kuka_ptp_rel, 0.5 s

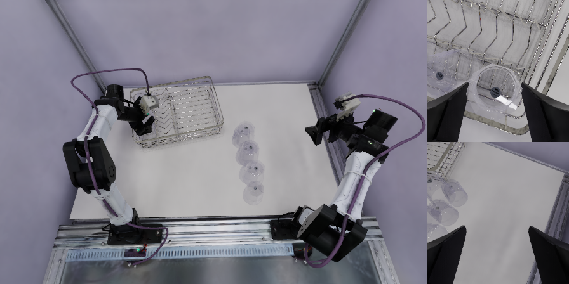R joints -37 63 62 -37 -56 -34, 298 -365 279, 85 40 -34, 43 -90 0, 90. L joints 6 107 87 -46 32 62, 431 283 133, 39 -50 -77, -87 -48 -13, 72. Camera -156 -6 947, 51 1 -86, -3 -100 -2

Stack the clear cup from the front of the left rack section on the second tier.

R: GRIP(89.8)
L: PTP_REL {A1 -6.05, A2 -4.49, A3 5.09, A4 -3.77, A5 -2.16, A6 -10.39}
L: GRIP(31.7)
